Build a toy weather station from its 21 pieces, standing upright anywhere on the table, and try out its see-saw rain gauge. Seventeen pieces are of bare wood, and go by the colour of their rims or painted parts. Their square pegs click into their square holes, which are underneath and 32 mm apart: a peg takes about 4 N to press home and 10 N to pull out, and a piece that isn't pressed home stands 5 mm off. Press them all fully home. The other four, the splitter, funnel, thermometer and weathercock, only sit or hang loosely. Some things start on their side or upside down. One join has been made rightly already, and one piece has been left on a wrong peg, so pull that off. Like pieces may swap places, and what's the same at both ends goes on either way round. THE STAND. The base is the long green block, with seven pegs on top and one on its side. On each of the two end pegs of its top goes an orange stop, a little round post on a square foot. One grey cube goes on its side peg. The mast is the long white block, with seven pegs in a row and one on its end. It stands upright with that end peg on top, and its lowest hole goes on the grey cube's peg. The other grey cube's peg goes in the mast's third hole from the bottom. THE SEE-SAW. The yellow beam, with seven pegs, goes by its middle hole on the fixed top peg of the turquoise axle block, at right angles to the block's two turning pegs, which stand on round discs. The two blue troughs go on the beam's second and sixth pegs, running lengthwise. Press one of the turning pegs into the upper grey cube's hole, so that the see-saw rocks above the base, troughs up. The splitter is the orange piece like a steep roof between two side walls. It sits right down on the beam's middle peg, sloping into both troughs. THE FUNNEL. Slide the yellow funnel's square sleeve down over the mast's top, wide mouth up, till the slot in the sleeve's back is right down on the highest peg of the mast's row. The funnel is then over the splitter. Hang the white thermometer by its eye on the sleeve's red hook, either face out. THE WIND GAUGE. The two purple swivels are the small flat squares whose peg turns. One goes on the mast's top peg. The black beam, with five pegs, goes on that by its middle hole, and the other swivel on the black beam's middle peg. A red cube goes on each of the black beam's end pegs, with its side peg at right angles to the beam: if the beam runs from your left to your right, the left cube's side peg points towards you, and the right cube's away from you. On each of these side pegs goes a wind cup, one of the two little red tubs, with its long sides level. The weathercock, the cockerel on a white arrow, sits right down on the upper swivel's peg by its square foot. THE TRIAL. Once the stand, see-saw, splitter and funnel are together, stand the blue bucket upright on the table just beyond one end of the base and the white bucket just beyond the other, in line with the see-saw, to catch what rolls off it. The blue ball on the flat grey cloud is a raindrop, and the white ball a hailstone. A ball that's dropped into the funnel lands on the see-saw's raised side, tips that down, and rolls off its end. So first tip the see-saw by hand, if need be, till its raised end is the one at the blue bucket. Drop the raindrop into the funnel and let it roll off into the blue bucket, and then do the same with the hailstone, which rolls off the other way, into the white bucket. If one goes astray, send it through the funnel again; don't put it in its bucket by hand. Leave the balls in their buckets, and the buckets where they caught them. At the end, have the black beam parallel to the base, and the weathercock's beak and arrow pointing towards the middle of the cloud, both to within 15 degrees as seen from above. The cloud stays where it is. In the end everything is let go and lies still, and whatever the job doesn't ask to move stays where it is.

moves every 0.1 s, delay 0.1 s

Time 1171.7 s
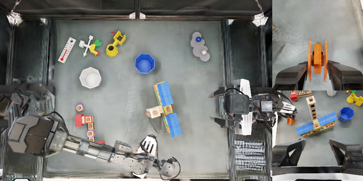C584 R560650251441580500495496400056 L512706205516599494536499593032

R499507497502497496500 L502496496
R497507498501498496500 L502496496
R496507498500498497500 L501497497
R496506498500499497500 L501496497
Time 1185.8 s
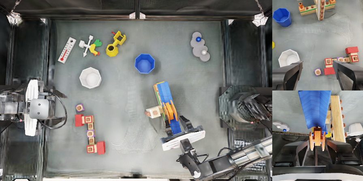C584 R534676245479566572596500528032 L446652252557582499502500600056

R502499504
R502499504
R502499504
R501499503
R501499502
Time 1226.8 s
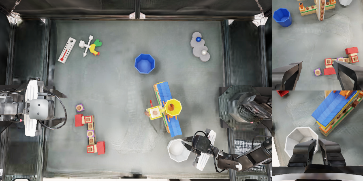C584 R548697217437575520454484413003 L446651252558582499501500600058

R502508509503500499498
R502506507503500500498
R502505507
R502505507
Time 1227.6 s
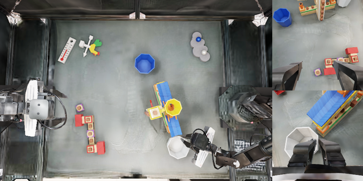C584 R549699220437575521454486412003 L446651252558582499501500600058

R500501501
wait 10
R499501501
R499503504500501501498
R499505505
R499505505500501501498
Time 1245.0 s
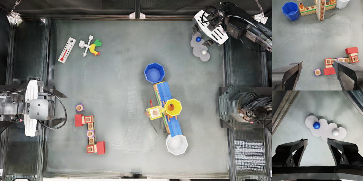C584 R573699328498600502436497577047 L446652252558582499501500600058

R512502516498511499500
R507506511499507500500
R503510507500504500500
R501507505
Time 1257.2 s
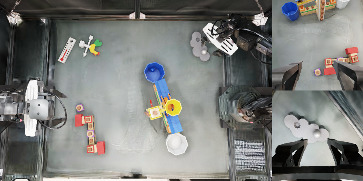C584 R582702316500600500430500572047 L446652252558582499501500600058

hold
R500508500
R500516500
R500523500
R500527500
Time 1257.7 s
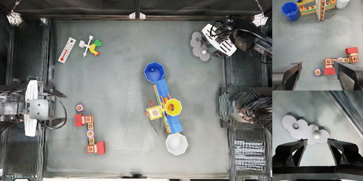C584 R582706316500600500430500572047 L446652252558582499501500600058

R499523499
R499516500
R499508500500500501468
R499504499500500501468
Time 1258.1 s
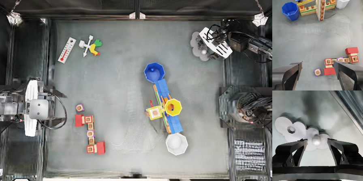C584 R583713316500600500430500572041 L446652252558582499501500600058

R499501499499500500481
R500500499499500500493
R500500499499500500493
R500500500500500500493
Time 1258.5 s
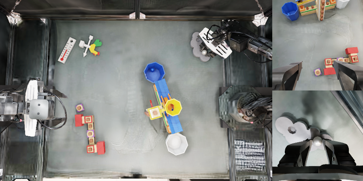C584 R582713316499600500430499571023 L446652252558582499501500600058

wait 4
R498490504501500501490
R495479508503500502490
R490468509504499502490
R486461509505498503490
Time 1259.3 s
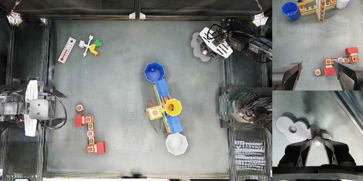C584 R582711316499600500430500571023 L446652252558582499501500600058

R473460505505494503490
R461461501506491504490
R448456496506488505490
R441450494507487505490
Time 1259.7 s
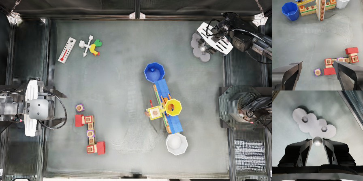C584 R576701316498600502426497568023 L446652252558582499501500600058

R439448487506486506490
R439446481506485506490
R441447472505485506490
R444449466504485505490
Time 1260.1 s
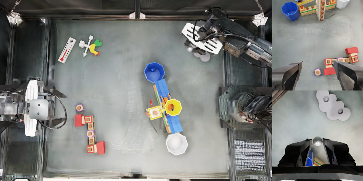C584 R555685310493600506415490552023 L446652252558582499501500600058

R448451458503485505490
R452452453502485504490
R459455446501484503490
R464457441500484502490
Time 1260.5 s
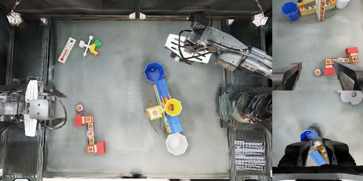C584 R540673298489599506408488538023 L446652252558582499501500600058

R473462436499484500490
R480466434499483499490
R490472437499484498490
R496476441499486497490
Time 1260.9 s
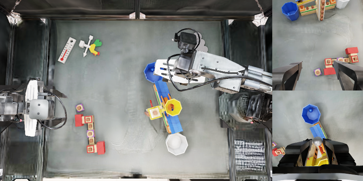C584 R531660273492600502402491517023 L446652252558582499501500600058

R502482449499488497490
R506486455500490496490
R507495467500493497490
R506502476500494499490
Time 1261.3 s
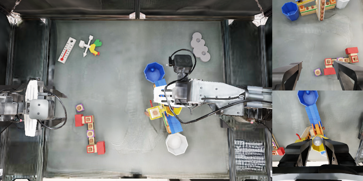C584 R532657258498600500400498504023 L446652252558582499501500600058

R503507488500497500490
R502509494
R501504496
R500499496
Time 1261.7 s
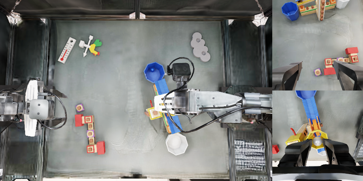C584 R534660253501600500400501499023 L446652252558582499501500600058

R499496496
R500496497
R500496496
R499495496
R500496497
R500497499
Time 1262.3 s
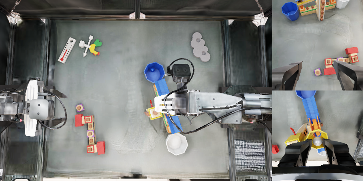C584 R534661252501600500400501499023 L446652252558582499501500600058

R500498499
hold
hold
hold
R500500500500500500514
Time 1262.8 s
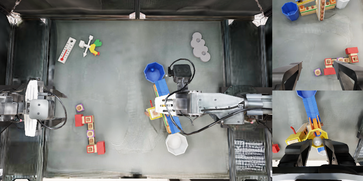C584 R534660252500600500400500499023 L446652252558582499501500600058

R500500500500500500512
R500500500500500500508
hold
hold
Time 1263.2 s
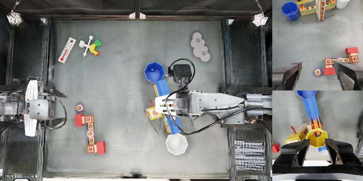C584 R534660252500600500400500499034 L446652252558582499501500600058

hold
R498492501500500501500
R496483500500500502500
R496477501
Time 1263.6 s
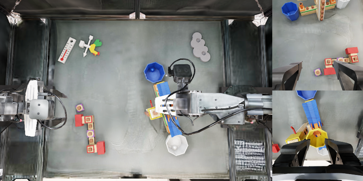C584 R534659252500600500400500499034 L446652252558582499501500600058

R498477500500500500500
R500478501
R501481501
R500489501
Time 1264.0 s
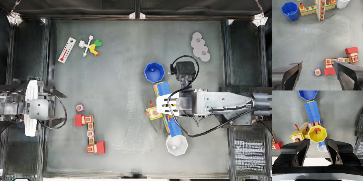C584 R534652252499600500400499499034 L446652252558582499501500600058

R498494500
R498497500
R498498500
R498498500
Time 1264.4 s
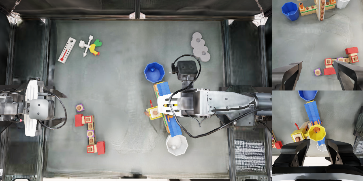C584 R534650252499600500400499499034 L446652252558582499501500600058

R498498500
R498499500
hold
hold
hold
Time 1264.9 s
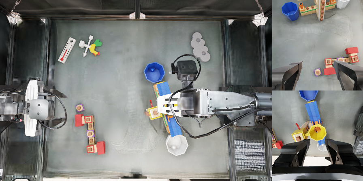C584 R534649251499600500400499499034 L446652252558582499501500600058

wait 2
R504500501500497501500 L498503505500498501500
R508500500500495502500 L496507510500496502500
R512501500500489504500 L492517520500491505500
R513502500500485505500 L489524527500487508500
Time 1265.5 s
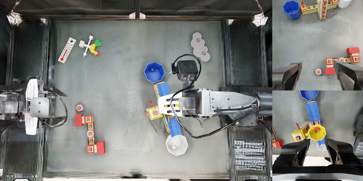C584 R535649252497600500400497495034 L445653254557582501498500600058

R515504499501480507500 L484529536499482510500
R516504500502477509500 L481533542498480511500
R518504500503474510500 L477539550497476513500
R518504499504471511500 L475543555495473514500
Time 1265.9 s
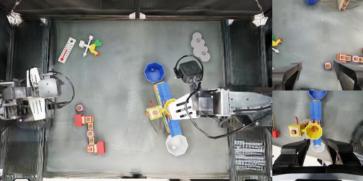C584 R539649251488599500406488469034 L440662267546588511477500597058

R518504499506470512500 L474545556494472514500
R517505499507470512500 L474545556493472513500
R518505499508470512500 L474545555491473513500
R519506498509471511500 L474545554490473512500
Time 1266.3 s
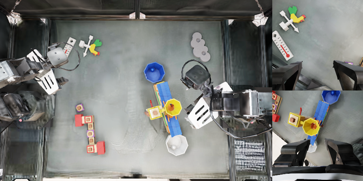C584 R545649251472596500426479436034 L432678287525596516445500584058

R519506498510471511500 L475543551490473510500
R519508498512471511500 L477538550491475508500
R518507498512473511500 L481531545492478506500
R517508498512475510500 L483527541493479505500
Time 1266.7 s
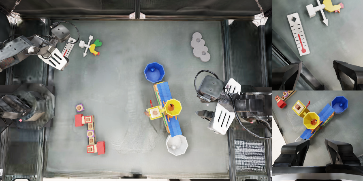C584 R552649251457591500458481411034 L423694304507599508422500563058

R515508498512478508500 L486522534494483504500
R513508498511480507500 L489518529495486503500
R511508498509483505500 L493514519498491501500
R509509499508487504500 L497512510500495500500
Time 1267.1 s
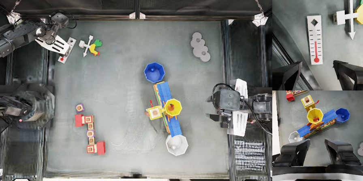C584 R557649251446584500486491401034 L418703315500600500412500547058

R507508499506491503500 L499505505
R505508498505492502500 L500500503
R502508499503495500500 L499498501
R500508499 L499497501
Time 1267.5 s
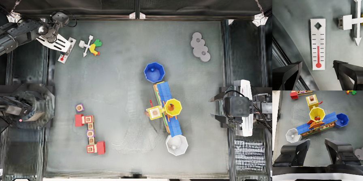C584 R560649250442581501497498400034 L418706316500600500411500545058

R499508499 L499497501
R499508499 L499496501
R499508499 L499497501
R499508499 L499497501
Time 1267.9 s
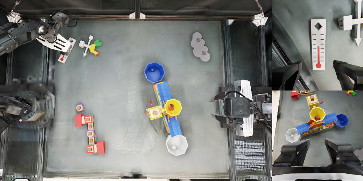C584 R560649251442581501498499400034 L418706317500600500410500544058

R499506499 L499497500
R500504499 L500498500
R500502500
hold
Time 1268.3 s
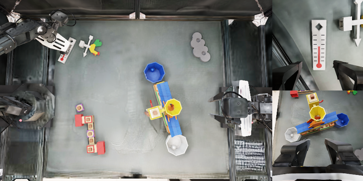C584 R560651250442582500498499400034 L418705317500600501410500544058

hold
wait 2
L498510496499500501500
L497521493498500501500
L498528495
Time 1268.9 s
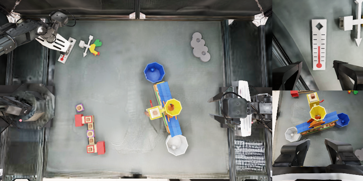C584 R560651250443582500499499400034 L418706316500600500410500544058

L500530499
L502524502500501500500
L502517503
L501510501501500500460
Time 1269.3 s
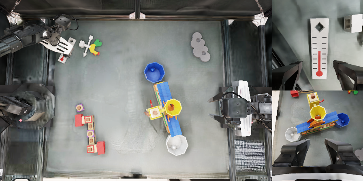C584 R560651250443582500499499400034 L418714317500600500410500544058

L500507498500500500460
L500505498499501500474
L500504498499501500488
L500504498499501501488
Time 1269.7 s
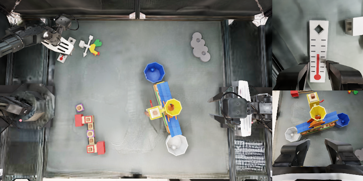C584 R560651250443582500499499400034 L418715317501600502410500544030

L499504497499500501488
L500504497
L500504498
L500503498
L500503498
L500503498
L500503498
L500503498
L500503498
L500503498
L500504498
L500503498
L499504498
L500503498
R496498502498502499522 L502493502501500499490
R492496505495504498522 L504483507502500499490
R488494510492507497512 L506475507504502500490
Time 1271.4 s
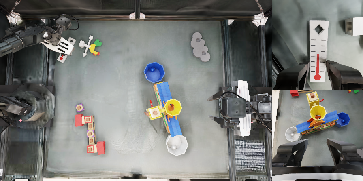C584 R559651251444583500498498400049 L418715317500600501410500543030

R485492513489510497500 L509469509507503502490
R482493517484513496500 L516471510511505505490
R480494520481515495500 L521475512514508508490
R478495524478518494500 L532475514520511508490
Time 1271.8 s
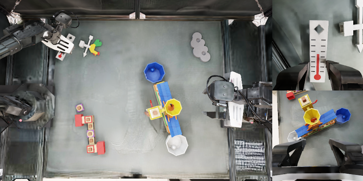C584 R555651256449586494484484403055 L420707319496600508411492545030

R477495524476520494500 L541472516524512508490
R475494524476521494500 L553466515528514504490
R473494525476521495500 L561462514530515501490
R473494525476521496500 L566459507529516497490
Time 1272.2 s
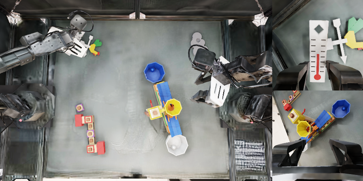C584 R547652265455587481458460419055 L434700322490593536419471551030

R473494526476521496500 L569459501528516493490
R473494526476521496500 L569460492525516491490
R473494525476521497500 L568462486523516489490
R473495525476522497500 L567465479520517488490
